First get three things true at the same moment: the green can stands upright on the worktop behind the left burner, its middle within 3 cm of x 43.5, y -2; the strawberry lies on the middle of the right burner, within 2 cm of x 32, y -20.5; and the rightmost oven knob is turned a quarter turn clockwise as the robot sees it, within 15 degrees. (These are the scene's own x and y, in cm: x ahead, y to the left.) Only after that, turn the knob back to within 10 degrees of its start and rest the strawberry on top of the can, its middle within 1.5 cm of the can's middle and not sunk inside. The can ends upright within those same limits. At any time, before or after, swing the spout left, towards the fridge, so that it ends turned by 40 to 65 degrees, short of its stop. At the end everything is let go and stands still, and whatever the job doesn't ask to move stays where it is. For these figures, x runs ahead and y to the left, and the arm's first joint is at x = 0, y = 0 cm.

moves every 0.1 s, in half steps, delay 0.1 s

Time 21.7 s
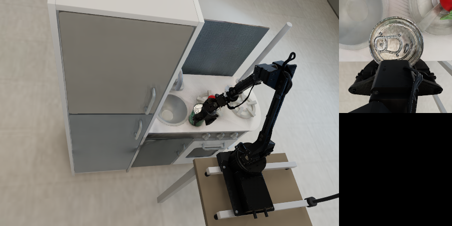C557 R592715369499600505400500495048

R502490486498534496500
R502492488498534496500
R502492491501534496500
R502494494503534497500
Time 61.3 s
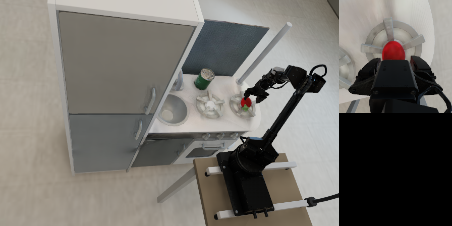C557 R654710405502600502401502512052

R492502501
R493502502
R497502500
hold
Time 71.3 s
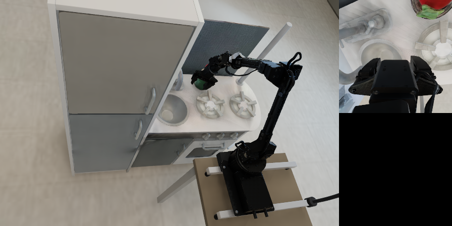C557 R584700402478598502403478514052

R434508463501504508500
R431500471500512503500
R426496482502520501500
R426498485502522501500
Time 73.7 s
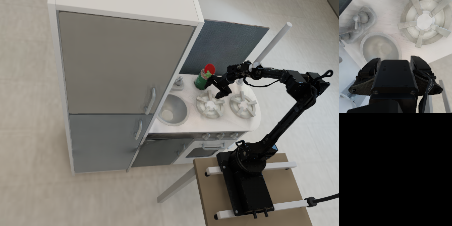C557 R598687391477597511414474544052

R508492506
R503494505
R503494505
R502494504
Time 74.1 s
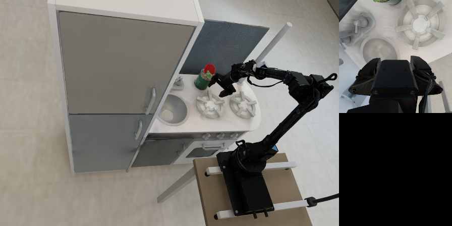C557 R598687391477597511414475545052

R502494504
R502496504
hold
hold
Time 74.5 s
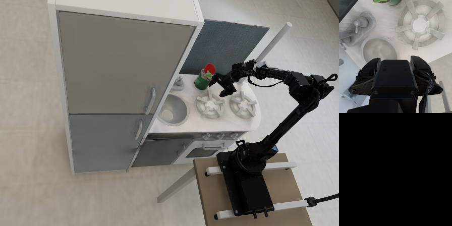C557 R599687392477597511414474545052

hold
hold
hold
hold
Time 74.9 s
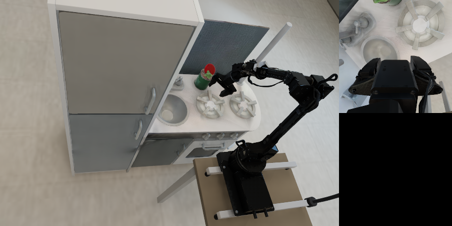C557 R599686392477597511414474545052

hold
hold
hold
hold
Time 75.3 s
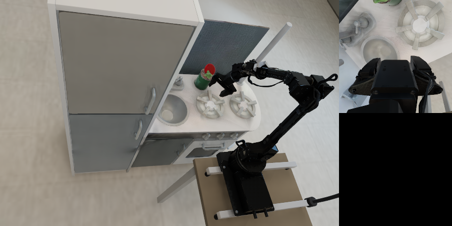C557 R599686392477597511414474545052

hold
hold
hold
hold
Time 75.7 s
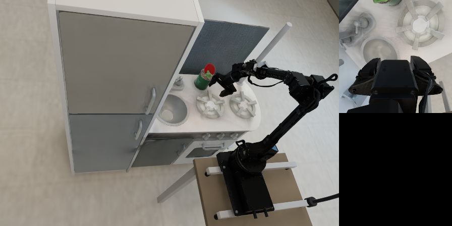C557 R599686392477597511414474545052

done
